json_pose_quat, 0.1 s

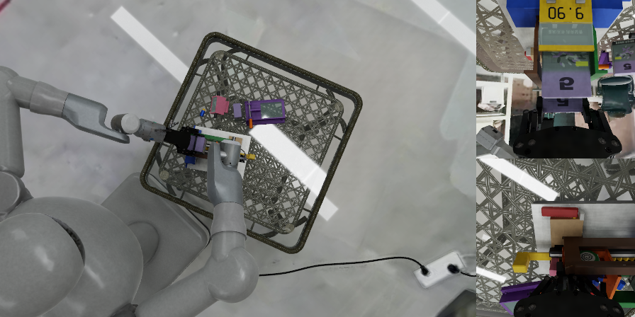R 504 -72 92, 9 5 -99, -56 83 0, 5. L 448 35 143, 44 -64 -63, 82 57 -1, 50. Camera 414 -191 1491, 7 7 -99, 71 -70 0
{"right": {"position": [0.504, -0.072, 0.092], "rotation": [0.050, -0.293, 0.955, 0.013], "gripper": 0.005}, "left": {"position": [0.448, 0.035, 0.143], "rotation": [0.381, 0.419, 0.799, -0.203], "gripper": 0.050}}

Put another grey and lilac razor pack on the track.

{"right": {"position": [0.504, -0.073, 0.092], "gripper": 0.000}, "left": {"position": [0.449, 0.035, 0.136], "rotation": [0.380, 0.419, 0.799, -0.203], "gripper": 0.007}}
